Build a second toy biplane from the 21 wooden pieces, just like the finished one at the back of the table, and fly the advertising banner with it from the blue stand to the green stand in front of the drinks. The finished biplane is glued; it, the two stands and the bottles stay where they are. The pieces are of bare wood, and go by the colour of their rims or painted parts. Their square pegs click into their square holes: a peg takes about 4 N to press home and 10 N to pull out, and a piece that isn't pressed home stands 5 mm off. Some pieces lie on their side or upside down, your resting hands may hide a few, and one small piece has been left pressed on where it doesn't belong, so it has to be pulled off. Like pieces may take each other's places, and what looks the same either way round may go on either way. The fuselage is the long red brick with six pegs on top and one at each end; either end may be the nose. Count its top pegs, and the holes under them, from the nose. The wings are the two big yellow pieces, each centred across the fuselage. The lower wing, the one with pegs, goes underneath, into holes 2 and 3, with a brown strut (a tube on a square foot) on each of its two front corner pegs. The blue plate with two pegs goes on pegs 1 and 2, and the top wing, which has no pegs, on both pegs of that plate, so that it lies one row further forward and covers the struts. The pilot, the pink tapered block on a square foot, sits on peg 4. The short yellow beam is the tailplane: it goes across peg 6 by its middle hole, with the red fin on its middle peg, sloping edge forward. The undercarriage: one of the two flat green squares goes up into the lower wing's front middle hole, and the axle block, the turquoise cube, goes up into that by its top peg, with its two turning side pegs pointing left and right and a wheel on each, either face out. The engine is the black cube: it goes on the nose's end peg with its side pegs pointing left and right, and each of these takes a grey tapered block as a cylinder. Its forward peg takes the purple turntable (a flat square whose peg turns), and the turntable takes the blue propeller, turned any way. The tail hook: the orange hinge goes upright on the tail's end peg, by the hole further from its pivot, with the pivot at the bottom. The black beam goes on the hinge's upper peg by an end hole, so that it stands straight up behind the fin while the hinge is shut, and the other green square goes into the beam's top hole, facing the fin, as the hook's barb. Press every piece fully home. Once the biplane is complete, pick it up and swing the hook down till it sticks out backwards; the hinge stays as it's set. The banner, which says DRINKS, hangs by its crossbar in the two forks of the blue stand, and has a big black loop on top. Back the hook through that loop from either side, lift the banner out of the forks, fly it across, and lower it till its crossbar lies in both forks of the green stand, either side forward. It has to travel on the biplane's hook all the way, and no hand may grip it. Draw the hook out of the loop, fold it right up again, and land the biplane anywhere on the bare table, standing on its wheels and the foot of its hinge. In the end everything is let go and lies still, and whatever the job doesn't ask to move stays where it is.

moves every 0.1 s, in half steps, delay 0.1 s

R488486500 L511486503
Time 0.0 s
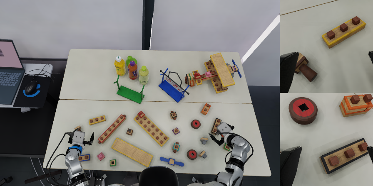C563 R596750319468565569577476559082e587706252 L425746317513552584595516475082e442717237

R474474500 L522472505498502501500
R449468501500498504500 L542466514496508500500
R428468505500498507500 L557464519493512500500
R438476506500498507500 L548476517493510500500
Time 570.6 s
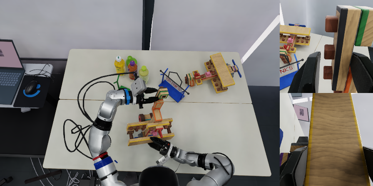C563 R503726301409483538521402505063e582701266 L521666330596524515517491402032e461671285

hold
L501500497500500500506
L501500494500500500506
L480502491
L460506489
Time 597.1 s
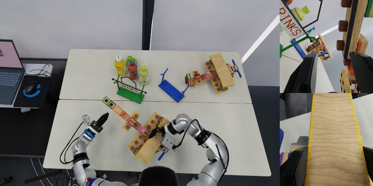C563 R513722291432563463428451550063e575691278 L462716332569483571523413456037e441710258

R511506503495506503490 L517482513
R510504505496506505490 L517486513
R509504506495506503490 L519488512
R510504505497506502490 L521488511e513510513
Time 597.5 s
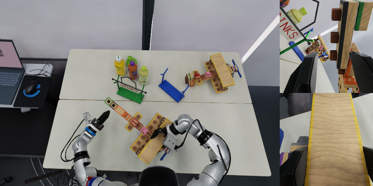C563 R515723291432563463428451549063e577690277 L464714334569482570524414455037e441710259

R510504505497506502490 L521488511e513510513
R508502505497506502490e507488496 L514488508
R503500505497506502490e504488500 L507488503
R500498507495508503490 L507492500
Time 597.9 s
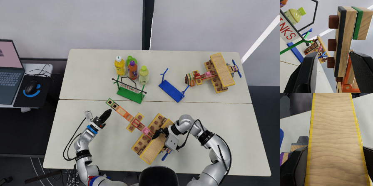C563 R517725291433563462427452549063e577690276 L466713335569482570523414455037e443711261

R497494507494508506490 L507492500
R497494507496508505490 L507494500
R497494507496506505490 L507494500
R497496507498506504490 L507494500
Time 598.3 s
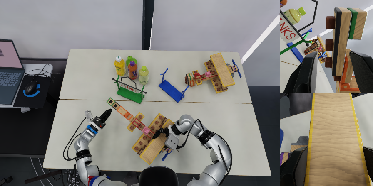C563 R517725291431562463429452551063e578689276 L466713335569482570523414455037e443711261

R498496504 L506496501
hold
hold
hold
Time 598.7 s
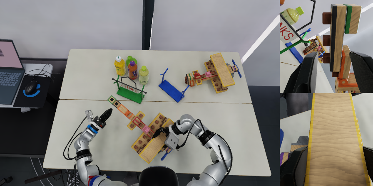C563 R517724291430561464430451553063e578689276 L467712336570482569523414454037e443711261

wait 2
L510498513
L522494524
L529494532500498500500
L530498533
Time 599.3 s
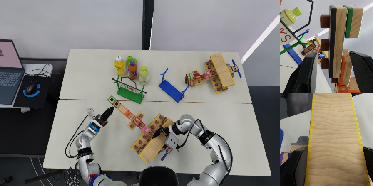C563 R517724291430561464430451553063e578689276 L469711337570480569522414453037e444711263

L520496521503496505494
L508496509506496510494
L502490496513494518500
L501484494518494522500
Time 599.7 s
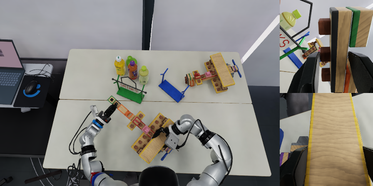C563 R517724291430561464430451553063e578689276 L473710342569481570525416452032e446712265

L502476492524492527500
L504468491529492532500
L504470488527494528500
L505472490525496525500
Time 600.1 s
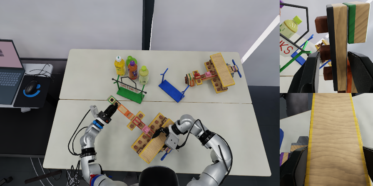C563 R517724291430561464430451552063e578689276 L473708341569483571540427444032e445713262

L505476490520496521500
L505480490519496519500
L505480490519496519500
L505482490519496519500
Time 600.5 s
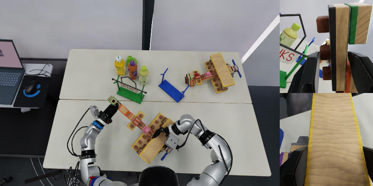C563 R517724291430561464430451552063e578689276 L474706339569483571549439438032e444713260

L505482490520494521500
L505482490520494521500
L505482490520496521500
L507482489519496519500
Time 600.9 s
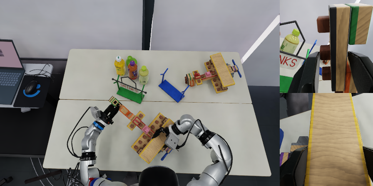C563 R517724291430561464430451553063e578689276 L475704338569484571557452434032e443714258

L507484489517496520500
L506484487518494522500
L506486487518494522500
L507486489520494521500
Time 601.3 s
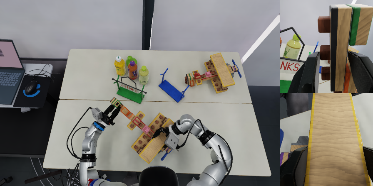C563 R517724291430561464430451553063e578689276 L476702336569485571563464431032e443714257

L507486489519496519500
L507488489519496519500
L507490489519494519500
L507490489518494522500
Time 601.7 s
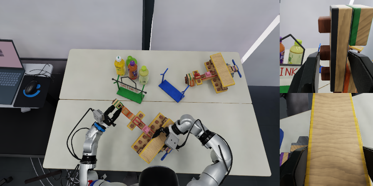C563 R517724291430561464430451553063e578689276 L477700335569484571568478430032e442714255

L509490488518494522500
L510490486518496522500
L510492486519494519500
L510494486519494519500
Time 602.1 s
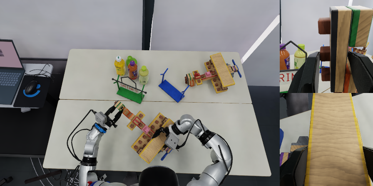C563 R517724291430561464430451553063e578689276 L479699333568485571571493430032e442714253

L510496486517496520500
L512496488517496520500
L513498487517496520500
L512498485518494522500
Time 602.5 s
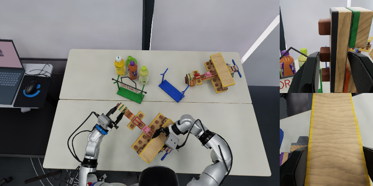C563 R517724291430561464430451553063e578689276 L480698332568485572573508432032e442715252

L512498485518494522500
L512498485517496520500e504508491
L516500483522494524500e505510490
L516500483524492527500
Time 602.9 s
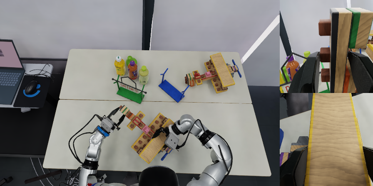C563 R517724291430561464430451553063e578689276 L482698330568486572573523436032e442715251

L512500485519494523500
L512502488517496520500
L512504488516496518500
L512504488515496517500
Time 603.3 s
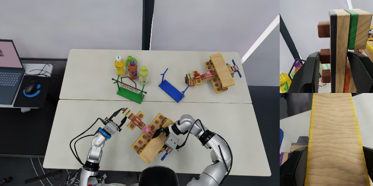C563 R517724291430561464430451553063e578689276 L484698328567486573571539442032e442716249

L512506488514496515500
L512506488514496515500
L511506491511496514500
L509506492510498513500
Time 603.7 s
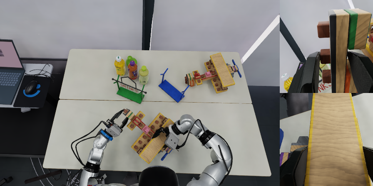C563 R517724291430561464430451553063e578689276 L485698327566486573569550448032e442716248

L506506494504500507500
L504506495
L504506495
L504506495
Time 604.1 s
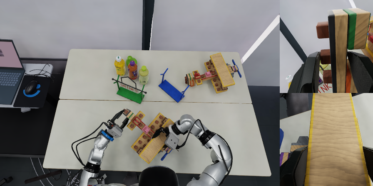C563 R517724291430561464430451553063e578689276 L486698327566486574568554450032e442717248

L504506495
L504506495
L502504496
L503502498
hold
